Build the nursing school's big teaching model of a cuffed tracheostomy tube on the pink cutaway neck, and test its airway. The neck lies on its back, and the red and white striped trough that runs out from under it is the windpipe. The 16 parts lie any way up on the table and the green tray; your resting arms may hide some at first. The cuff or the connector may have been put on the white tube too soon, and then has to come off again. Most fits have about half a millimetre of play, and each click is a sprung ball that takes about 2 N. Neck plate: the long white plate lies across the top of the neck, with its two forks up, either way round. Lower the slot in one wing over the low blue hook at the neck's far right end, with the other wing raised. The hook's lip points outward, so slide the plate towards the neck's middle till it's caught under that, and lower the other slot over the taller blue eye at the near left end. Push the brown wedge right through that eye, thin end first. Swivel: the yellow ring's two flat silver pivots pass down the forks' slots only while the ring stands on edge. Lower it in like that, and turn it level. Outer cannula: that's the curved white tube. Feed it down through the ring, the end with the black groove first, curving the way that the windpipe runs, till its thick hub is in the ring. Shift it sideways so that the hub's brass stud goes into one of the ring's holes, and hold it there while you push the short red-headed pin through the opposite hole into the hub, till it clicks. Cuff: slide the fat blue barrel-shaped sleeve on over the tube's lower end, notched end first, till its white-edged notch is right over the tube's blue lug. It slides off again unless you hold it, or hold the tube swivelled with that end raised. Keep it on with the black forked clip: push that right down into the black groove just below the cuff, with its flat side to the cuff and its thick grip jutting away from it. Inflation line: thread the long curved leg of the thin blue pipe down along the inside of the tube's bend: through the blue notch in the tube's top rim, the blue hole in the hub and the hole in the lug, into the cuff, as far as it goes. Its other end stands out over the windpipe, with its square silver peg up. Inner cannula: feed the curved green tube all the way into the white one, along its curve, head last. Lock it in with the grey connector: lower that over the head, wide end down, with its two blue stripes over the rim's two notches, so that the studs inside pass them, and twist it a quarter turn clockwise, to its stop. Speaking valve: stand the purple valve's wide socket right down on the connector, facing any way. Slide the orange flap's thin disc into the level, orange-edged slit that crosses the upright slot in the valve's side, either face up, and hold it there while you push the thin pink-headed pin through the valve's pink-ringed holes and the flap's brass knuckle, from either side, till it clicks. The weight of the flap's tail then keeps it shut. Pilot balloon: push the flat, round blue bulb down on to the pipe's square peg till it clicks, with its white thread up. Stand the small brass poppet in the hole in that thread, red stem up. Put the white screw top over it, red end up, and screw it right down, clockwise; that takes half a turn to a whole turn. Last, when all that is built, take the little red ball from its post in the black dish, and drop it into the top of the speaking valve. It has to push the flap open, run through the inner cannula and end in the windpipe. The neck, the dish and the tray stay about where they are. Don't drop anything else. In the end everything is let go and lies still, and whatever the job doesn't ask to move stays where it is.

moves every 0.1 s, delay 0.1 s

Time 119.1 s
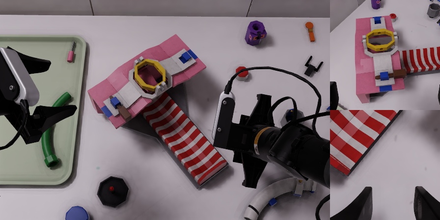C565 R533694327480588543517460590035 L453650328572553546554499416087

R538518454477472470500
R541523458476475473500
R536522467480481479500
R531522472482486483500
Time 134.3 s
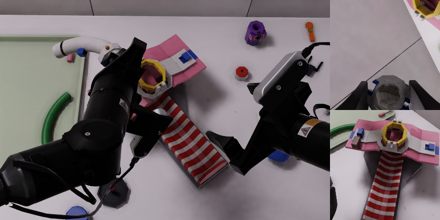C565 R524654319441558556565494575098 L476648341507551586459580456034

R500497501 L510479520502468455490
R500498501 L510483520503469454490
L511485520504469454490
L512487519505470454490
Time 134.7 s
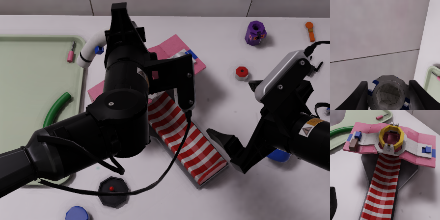C565 R524653320441557557566493575098 L481641347499546589519587455034

L512488518506471454490
L510492515507474458490
L509496514507477463490
L505509511505486476490
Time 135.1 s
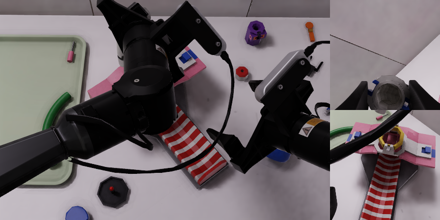C565 R524653320441557557566493575098 L486638353491543590568568474034

L501519509503494488490
L500516506502498495490
L502509504
L504503502
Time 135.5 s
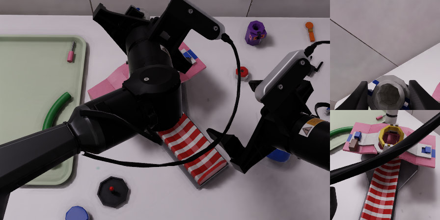C565 R524653320441557557566493575098 L485642355486542590579559485034

L504501501
L505501501
L504501501
L503501501
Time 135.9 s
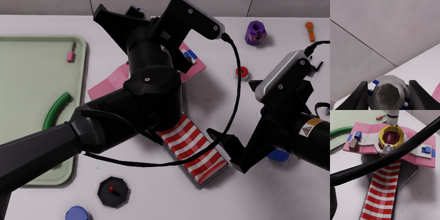C565 R524653320441557557566493575098 L486642356487542590580558485034

L502502500
hold
hold
hold
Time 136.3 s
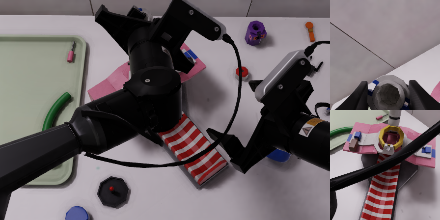C565 R524653320441557557566493575098 L486642356488541590580558484034

hold
L500503500498501499490
L500506500496501497490
L500506500496501497490
L499507499495501497490
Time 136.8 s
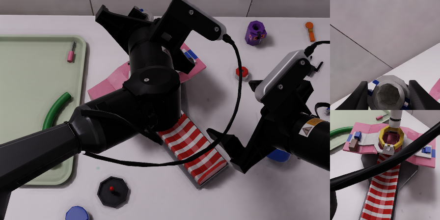C565 R524653320441557557566493575098 L487643356489543590581556483034

L499508499494501497490
L500505499495501497490
L500505499495501496490
L500505499495501496490
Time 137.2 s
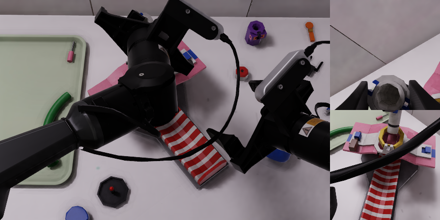C565 R524653320441557557566493575098 L486646356491548587582553480034

L500503499496501496490
L500504498496501496490
L500505498496501496490
L500503498496501496490
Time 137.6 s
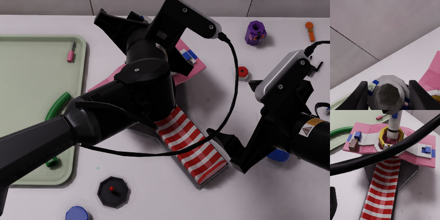C565 R524653320441557557566493575098 L486649356493552585584549477034

L500503498497501497490
L500503498497501497490
L501504498497500497490
L501505497497500496490
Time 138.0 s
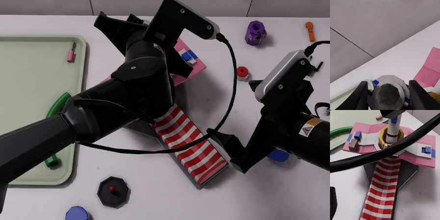C565 R524653320441557557566493575098 L487651356494555584585547475034

L501506497497500496490
L501505498498500497490
L501505498498500497490
L501506498497500496490
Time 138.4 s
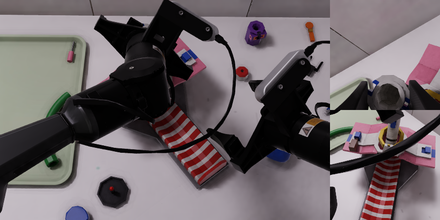C565 R524653320441557557566493575098 L487653356496556582586544474034

L501506498497500497490
L501506498497500497490
L501507498497500497490
L501507498497500497490
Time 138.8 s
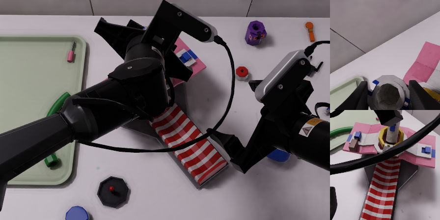C565 R524653320441557557566493575098 L487655356497558581587542473034

L500508499496500496490
L500508500494500495490
L500509500493500494490
L500509500493501495490
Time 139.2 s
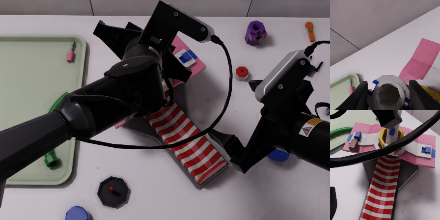C565 R524653320441557557566493575098 L486657356499562579588538472034

L500508501493501494490
L501508501493501494490
L501508502493501494490
L501507502493501494490
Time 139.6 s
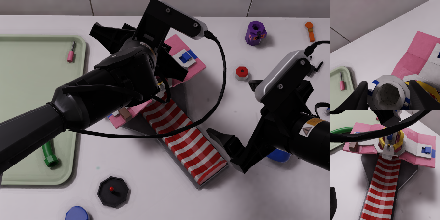C565 R524653320441557557566493575098 L485660356502567574590531469034

L502504501495501495490
L503504501495501495490
L503505502495501495490
L503503502496501496490
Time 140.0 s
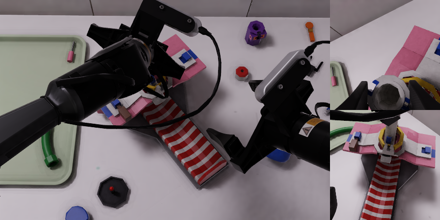C565 R524653320441557557566493575098 L485662356505572570591525468034

L503504502496501495490
L503506502495501495490
L503505502496501495490
L503505502495501495490
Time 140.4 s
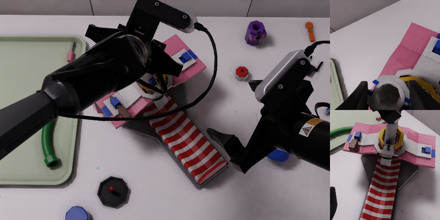C565 R524653320441557557566493575098 L485664357508575566592520467034

L502506503495501495490
L503504502496502496490
L503504502496502496490
L503505502496501496490
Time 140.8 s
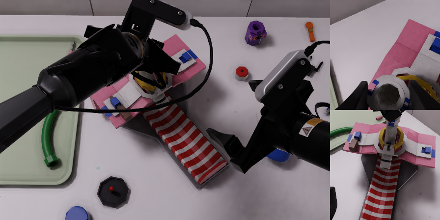C565 R524653320441557557566493575098 L484665357511577562593514466034

L503507501496501496490
L503508501496501496490
L505506500498501497490
L506505498
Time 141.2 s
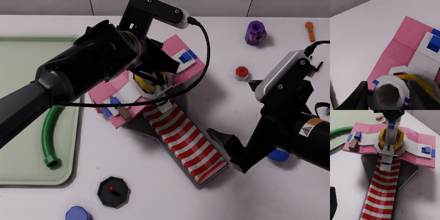C565 R524653320441557557566493575098 L485667357513579559593510466034

L507505496
L507506496500501500490
L507507495
L508508495
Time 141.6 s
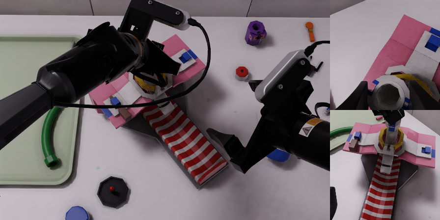C565 R524653320441557557566493575098 L485668357514579559594509466034

L508508495
L506508496498501498490
L504508498496501497490
L503508499495501496490
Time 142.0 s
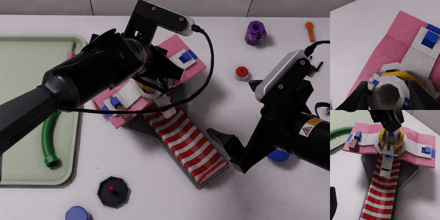C565 R524653320441557557566493575098 L486670356514580559593509466034

L503507500494501495490
L503506501495501494490
L504505501495501494490
L505502502497501495490
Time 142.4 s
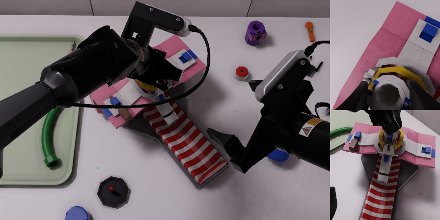C565 R524653320441557557566493575098 L486673355516583554594504465034

L504500501498501497490
L504498502
L504497502
L504497502
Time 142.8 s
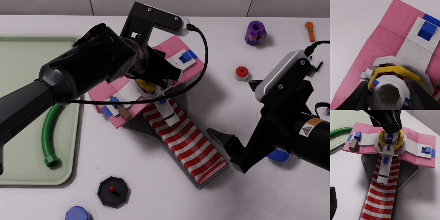C565 R524653320441557557566493575098 L486674355518584551594501465034

L503497502
L503497501
L502498500
hold
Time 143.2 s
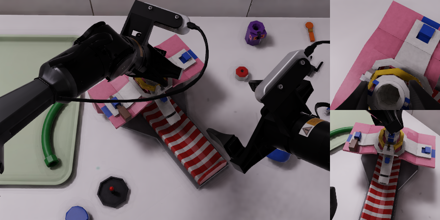C565 R524653320441557557566493575098 L487674356519584551593500464034

hold
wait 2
L501499500500499501490
L501500500499499500490
L500502501
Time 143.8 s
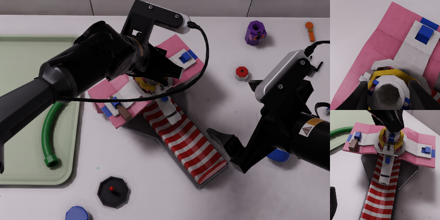C565 R524653320441557557566493575098 L487673356520583552593500464034

L499504500498499499490
L499505499
L500505499497500499490
L500506499497500499490
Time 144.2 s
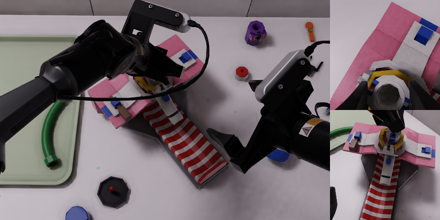C565 R524653320441557557566493575098 L488674356520584551594498465034

L500506499497501498490
L500506499
L500505499498500499490
L501506499498500499490
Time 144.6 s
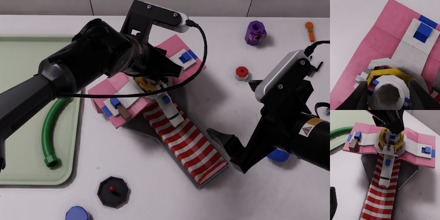C565 R524653320441557557566493575098 L488675356522585548593496465034

L500506499
L500504500
L500503500
L500503500
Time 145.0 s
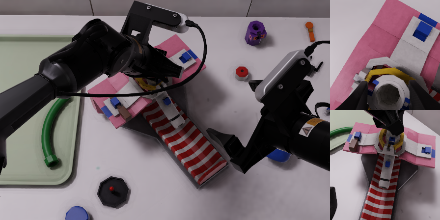C565 R524653320441557557566493575098 L488676355523585547594495465034

L500502500
L500502500
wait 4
L500501499499499500490
L500501498498499501490
L500501497
L499499498
L498497499
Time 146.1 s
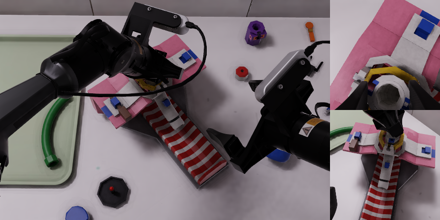C565 R524653320441557557566493575098 L488677355522586546594495465034

L497496499
L497496498
L497496498
L496497497
L496497497
L495496496
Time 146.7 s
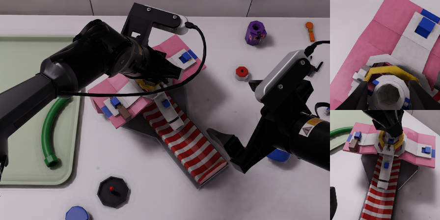C565 R524653320441557557566493575098 L487677355522586546594495466034

L496495497
L496495498
L497495499
L497495499
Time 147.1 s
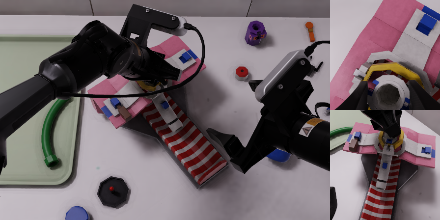C565 R524653320441557557566493575098 L487677354522587545594495466034

L498495499
L497495499
L498496499
L498497499
L499500499
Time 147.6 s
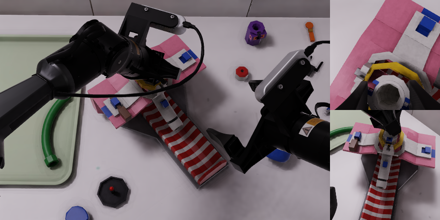C565 R524653320441557557566493575098 L487676355522586546594494466034

L499500499
hold
hold
hold
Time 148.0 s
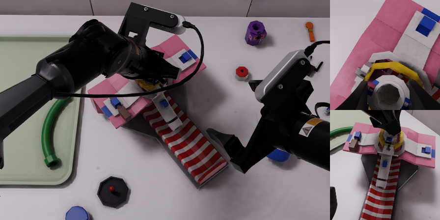C565 R524653320441557557566493575098 L486676354522586546594494466034

hold
L499500500501500500490
L499500501
L499501501502500499490
L499501500
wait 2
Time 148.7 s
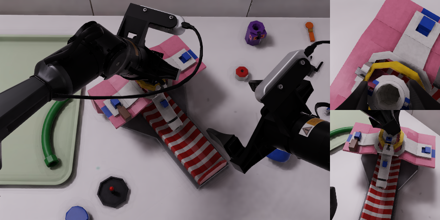C565 R524653320441557557566493575098 L486676354523585547594494466034

hold
hold
L499502501
L500503501
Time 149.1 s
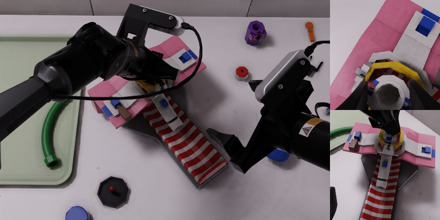C565 R524653320441557557566493575098 L486676354523585547594494466034

L500502501
hold
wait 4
R509515504497499493500
R518530508493499485500
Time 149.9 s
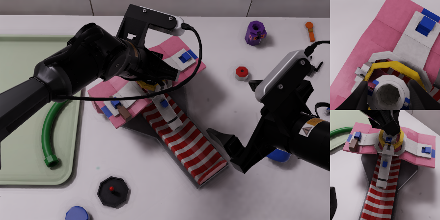C565 R525653320441557557566493575098 L486676354523585547594494466034

R532548510488497476490
R542559511484496471490
R551563508481496469465
R556563506479495468469
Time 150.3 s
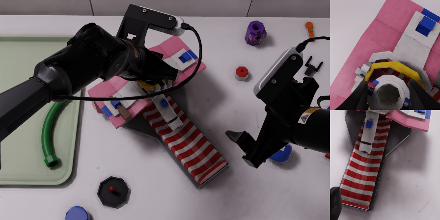C565 R534667324457577547562487577082 L486676354523585547594494466034

R561560502478495468460
R565556499477494468474
R568553496475495470487
R570550494474496471500
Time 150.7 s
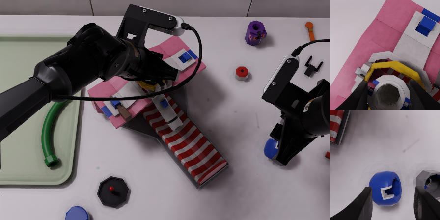C565 R553685327486596524554487583035 L486676354523585547594494466034

R566546493476496474500
R561542492477497477500
R549534492481497482500
R539527492485498486500
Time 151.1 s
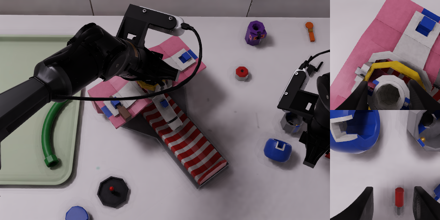C565 R573699327513599499547494588033 L486676354523585547594494466034

R524515493491499492500
R513506495495500496500
R506501495497501498500
R504500495497501498500
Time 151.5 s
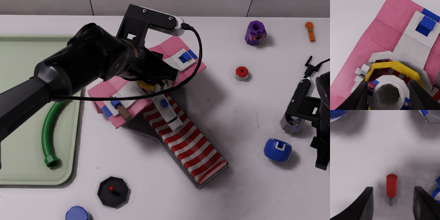C565 R579704327521597492545498589033 L486676354523585547594494466034

R503500494497501498500
R503501494497500499500
R502501496
R502501497
